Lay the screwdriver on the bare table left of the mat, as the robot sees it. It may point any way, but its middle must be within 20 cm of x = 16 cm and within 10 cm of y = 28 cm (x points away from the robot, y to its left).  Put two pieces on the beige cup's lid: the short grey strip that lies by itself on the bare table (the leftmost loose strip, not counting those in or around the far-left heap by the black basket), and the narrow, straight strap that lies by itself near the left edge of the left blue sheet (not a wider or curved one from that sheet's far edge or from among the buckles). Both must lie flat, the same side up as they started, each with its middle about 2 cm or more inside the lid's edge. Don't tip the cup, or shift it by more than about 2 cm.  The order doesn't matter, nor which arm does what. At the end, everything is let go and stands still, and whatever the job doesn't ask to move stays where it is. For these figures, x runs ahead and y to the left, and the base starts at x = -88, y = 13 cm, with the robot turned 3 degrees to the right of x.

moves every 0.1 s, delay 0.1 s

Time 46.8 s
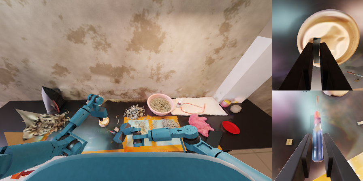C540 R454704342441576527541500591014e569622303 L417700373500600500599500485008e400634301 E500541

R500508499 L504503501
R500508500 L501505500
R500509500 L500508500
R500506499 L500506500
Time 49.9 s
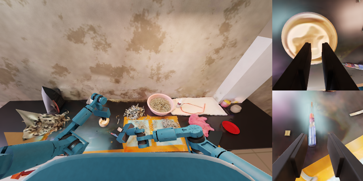C540 R462701342442576529545499589029e578623305 L425696372500600501598500479014e402633301 E500541

R513499499 L510500496500503500500
R513500499500502500500 L510501496500503500505
R513500500500503500500 L512501496500504500505e498500501
R514500500500503500500 L512501496500504500500e497500501
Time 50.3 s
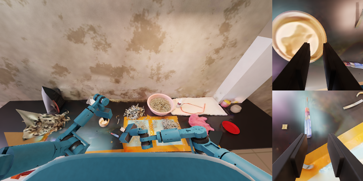C540 R468701342443576531548500588029e584625305 L431696370500600500596500473019e404634301 E500541

R514500500500503500500 L510501496500503500500
R514500499 L511501496500503500500
R514500499500502500500 L512501496500503500500
R515500501500503499500 L512501496500503500500
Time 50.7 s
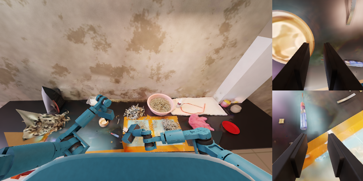C540 R474701342445576533552500586029e589627303 L435697368500600500595500469019e405634301 E500541

R512500499500502500500 L511501496
R512499499500502500500 L510501497500503500500e497499502
R514500500500503500500 L511500497500504500500e496498503
R514499500500503500500 L510500496500503500500
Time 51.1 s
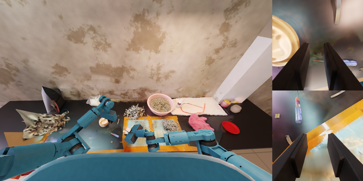C540 R480700342446576536555500584029e594629302 L441698366500600500593500464019e406634301 E500541

R514500499500503500500 L511501496500503500500
R513500500 L512501496500503500500
R514500499499502500500 L512501496500503500500
R515500500500503500500 L511501496500503500500
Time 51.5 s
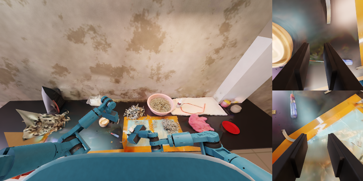C540 R486700341448577537558500581029e599631300 L445697365500600500592500461019e407634301 E500541

R513500500500502500500e510507491 L510501496500503500500e497498503
R512500499499502500500 L511501496500503500505e496497504
R513500499500503500500 L510501497500503501505
R514500499500503500500 L511500497500503500500
